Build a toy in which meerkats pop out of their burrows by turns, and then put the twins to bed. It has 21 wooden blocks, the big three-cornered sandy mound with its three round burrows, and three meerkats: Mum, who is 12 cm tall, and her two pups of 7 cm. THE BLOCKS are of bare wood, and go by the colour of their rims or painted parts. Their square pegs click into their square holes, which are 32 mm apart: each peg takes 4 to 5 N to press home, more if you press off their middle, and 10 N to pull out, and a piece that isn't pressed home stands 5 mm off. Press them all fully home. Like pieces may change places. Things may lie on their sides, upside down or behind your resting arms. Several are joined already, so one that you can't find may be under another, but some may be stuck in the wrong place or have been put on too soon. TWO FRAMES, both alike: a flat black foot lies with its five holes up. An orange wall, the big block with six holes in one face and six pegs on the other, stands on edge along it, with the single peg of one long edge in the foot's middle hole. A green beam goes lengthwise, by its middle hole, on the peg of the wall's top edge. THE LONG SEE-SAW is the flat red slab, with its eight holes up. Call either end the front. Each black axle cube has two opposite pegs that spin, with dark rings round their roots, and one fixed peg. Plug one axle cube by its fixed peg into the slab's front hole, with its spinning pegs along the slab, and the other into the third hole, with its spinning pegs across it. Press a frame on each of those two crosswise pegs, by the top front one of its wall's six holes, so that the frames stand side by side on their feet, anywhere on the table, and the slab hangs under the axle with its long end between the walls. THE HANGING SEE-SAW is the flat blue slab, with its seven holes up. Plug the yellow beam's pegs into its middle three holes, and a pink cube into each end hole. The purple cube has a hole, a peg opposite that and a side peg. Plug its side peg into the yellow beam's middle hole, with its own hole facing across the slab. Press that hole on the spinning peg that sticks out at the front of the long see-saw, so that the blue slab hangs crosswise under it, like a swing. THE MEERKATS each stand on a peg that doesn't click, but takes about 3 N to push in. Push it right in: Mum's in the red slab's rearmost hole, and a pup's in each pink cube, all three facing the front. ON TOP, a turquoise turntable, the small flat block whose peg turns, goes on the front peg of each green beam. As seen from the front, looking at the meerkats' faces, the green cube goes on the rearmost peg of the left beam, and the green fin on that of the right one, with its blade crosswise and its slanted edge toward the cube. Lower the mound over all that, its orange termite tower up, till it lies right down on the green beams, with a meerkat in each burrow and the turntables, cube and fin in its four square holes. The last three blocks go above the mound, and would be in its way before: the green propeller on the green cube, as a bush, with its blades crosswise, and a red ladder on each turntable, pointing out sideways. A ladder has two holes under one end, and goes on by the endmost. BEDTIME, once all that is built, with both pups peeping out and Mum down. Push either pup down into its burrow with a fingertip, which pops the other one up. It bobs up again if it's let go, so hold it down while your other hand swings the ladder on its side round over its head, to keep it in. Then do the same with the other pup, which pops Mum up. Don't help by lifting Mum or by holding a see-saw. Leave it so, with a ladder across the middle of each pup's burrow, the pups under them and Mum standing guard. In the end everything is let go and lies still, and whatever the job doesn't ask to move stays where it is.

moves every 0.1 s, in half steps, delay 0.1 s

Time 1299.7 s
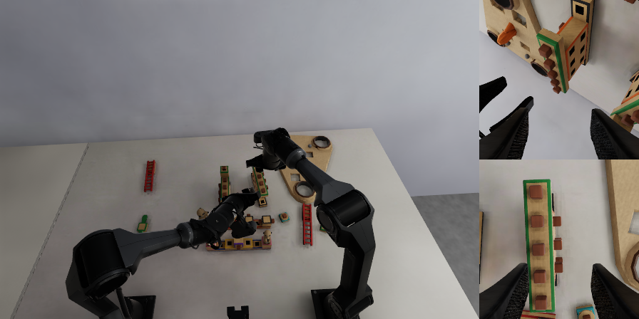C553 R524683380496595529599500513050 L503681356535555575417556497050

R580434484511518508500 L501430530503478482500
R591426479513522509500 L496406539504470478500
R601422472515524511500 L492392536500464473500
R602422468516526509500 L486384529495462469500
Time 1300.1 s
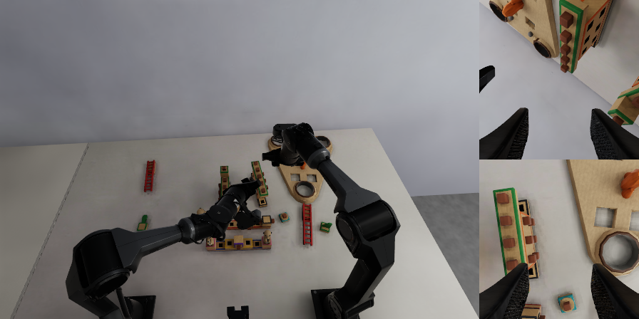C553 R538672378496593536600503502050 L504672361530552580424563488050

R602426458516526509500 L486388517489464467500
R599430451516526509500 L487392505485468467500
R589440448514524508500 L489414495481474469500
R576450449513520507500 L492434487479478470500
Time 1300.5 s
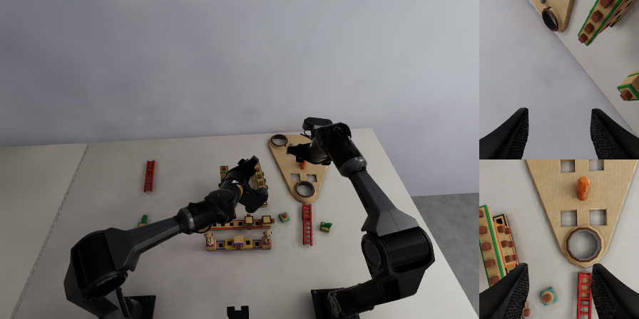C553 R553661373498590544599507490050 L503658364521552583437572471050

R560462454511516505500 L495450487481484474500
R550468457511514505500 L501464486479484470500
R548472458512514504500 L506472482477482466500
R531480471508510503500 L507488483477478464500
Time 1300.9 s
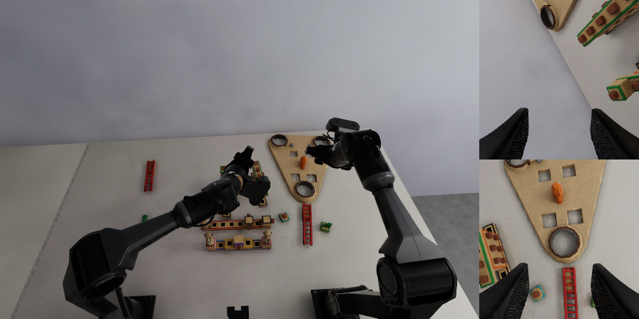C553 R564653365500587550597511480050 L501651362518559579452575455050

R513488485506506502500 L508502486475474462500
R502496497 L510518490477470464500
L510528493477468464500
L512534494477466466500
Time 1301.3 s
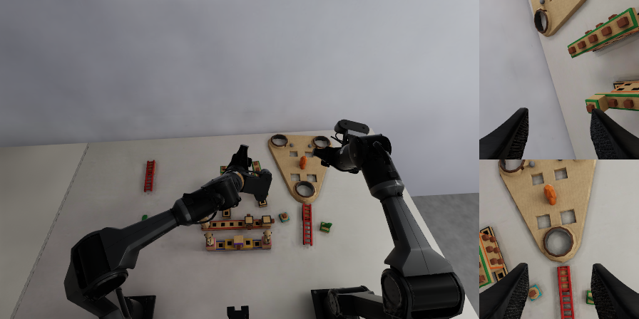C553 R568651362502585552596512477050 L502653360518566573476575438050

L513534492477466466500
L511532491477466466500
L513530489477466466500
R499496502 L514530488479466468500
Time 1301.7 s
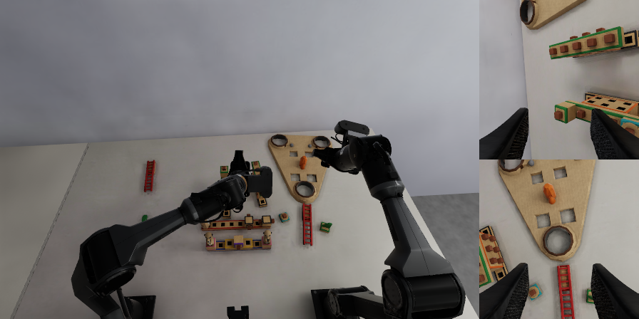C553 R568651362502585552596512476050 L503660358515573567501568426050

R499496502 L513530489479464468500
L513530489479464470500
L514532488479462470500
L514530488479462470500
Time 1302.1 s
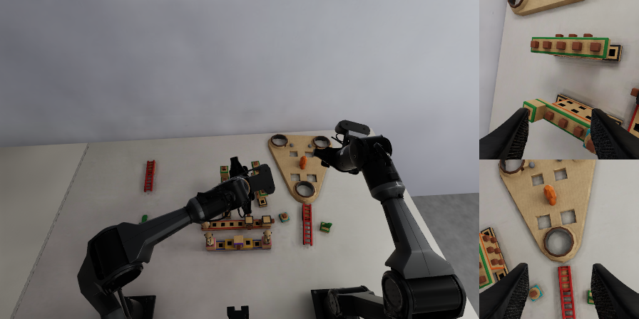C553 R568651362502585553596513476050 L503667356512578561527557422050

L514530488479462470500
L513530485481460472500
L513530485480460473500
L513528485481460474500
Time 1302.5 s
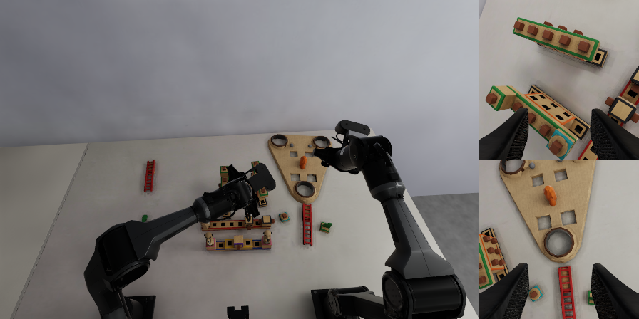C553 R568651362502585553596513476050 L504674354510583554551543425050

L513528485481460474500
L512528484481458474500
L513528482482458477500
L513528482482458477500
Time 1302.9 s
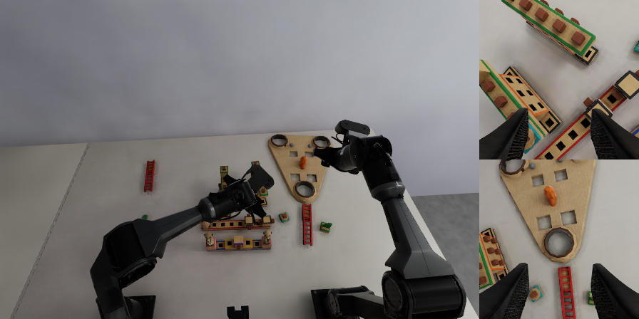C553 R568651362502585553596513476050 L504680351507588547572529436050

L513528482481458479500
L513528482482456480500
L513528482482456480500
L512526479484456481500
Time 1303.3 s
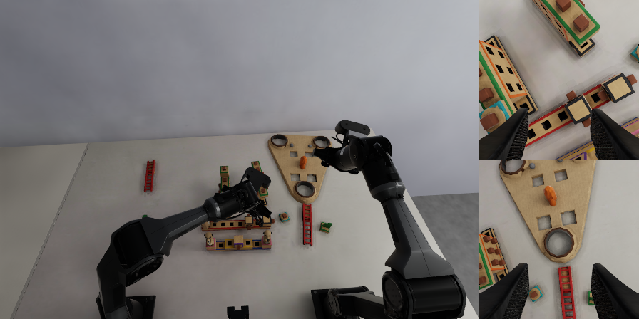C553 R568651362502585553596513476050 L504686348504592540587516454050

L512526479484456481500
L511524481484458484500
L513520482486462485500
L512516487489468487500
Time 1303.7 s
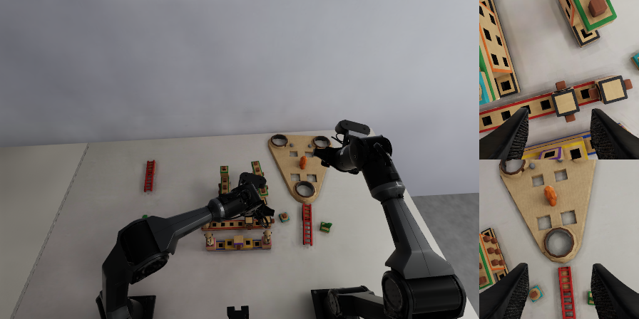C553 R568651362502585553596513476050 L505691345502594534596507474050

L511506491494480491500
L512504494496486492500
L512504494495486494500
L511506491493484493500
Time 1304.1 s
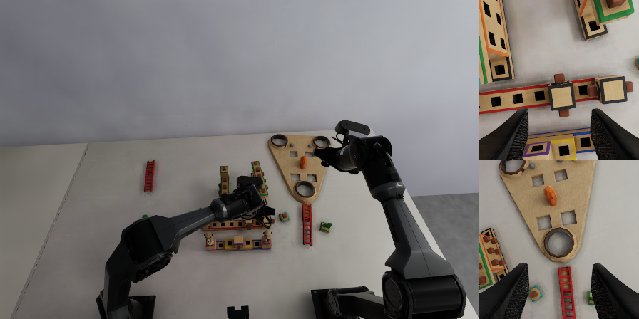C553 R568651362502585553596513476050 L505694343501596529599503489050

L511508491493482493500
L510506493496484492500
L511502495497490493500
L511496498499496494500
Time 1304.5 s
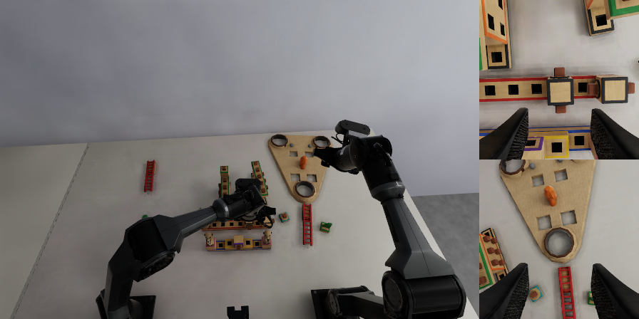C553 R568651362502585553596513476050 L505696342500597526600501499050

L510496500
L510496500
L510496500
L510494500
L510494500
L510494500
L510494500
L510494500
L509494501
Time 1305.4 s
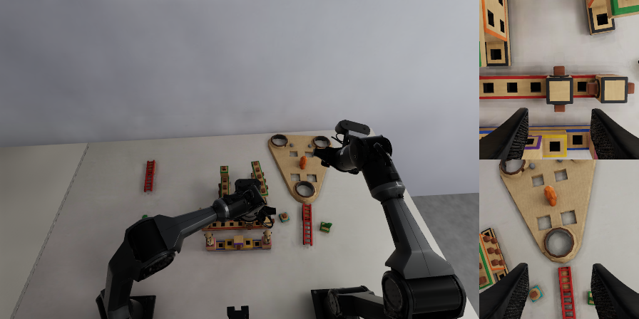C553 R568651362502585553596513476050 L506697342500597525600500500050

L507496500
L504498501
L502506501
L503512502500498500500
L502518504
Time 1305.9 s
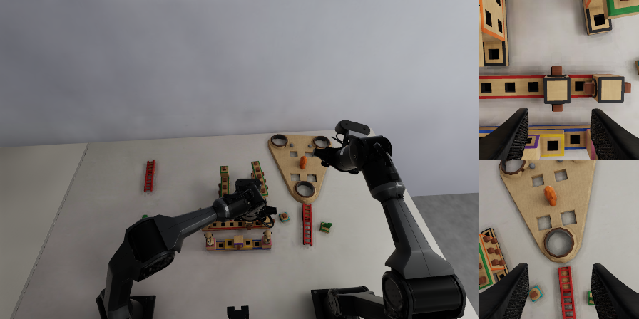C553 R568651362502585553596513476050 L506696342501597525600499500050

L502520504
L504518505500498497500
L503518507
L501516506
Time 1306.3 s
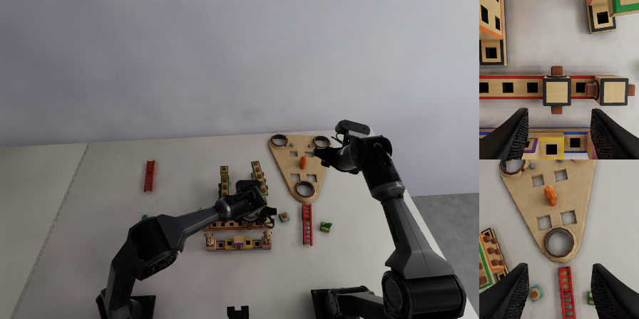C553 R568651362502585553596513476050 L506699342500597524600500501050

L500512503
L499508502
L499506502
L499506502
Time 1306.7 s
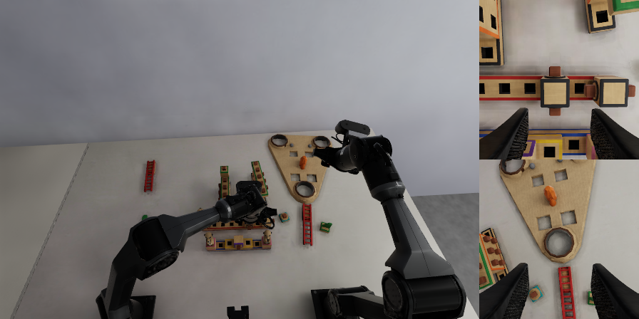C553 R568651362502585553596513476050 L507700342500597524600499501050

L499506502
L499504502
L499504502
L498504503
L499504502
L499504502
L498504503
L499504502
L499504502
L496512509503498500500
L492520514
L493534517
L493544520503498502500
L495546521
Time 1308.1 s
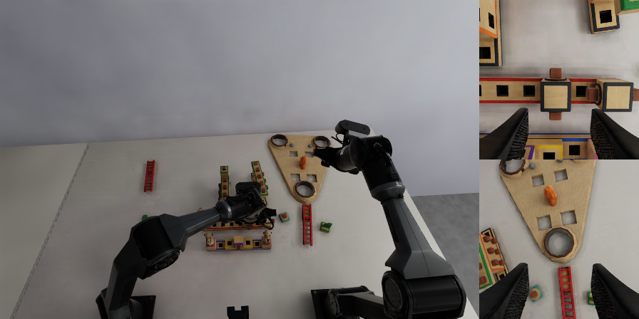C553 R568651362502585553596513476050 L507702342501597524600499502050

L496542519
L494534518
L495524514
L495520514
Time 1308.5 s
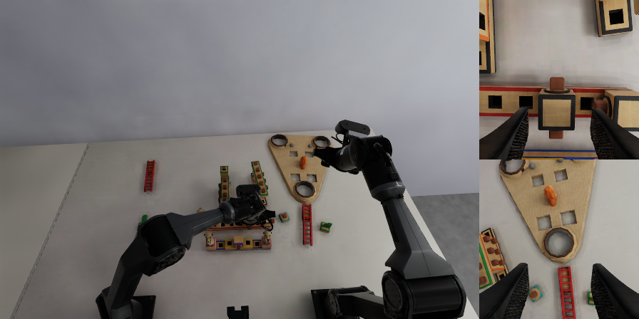C553 R568651362502585553596513476050 L506710344499597525600500503050

L496518512
L495520514
L495518511
L495518511
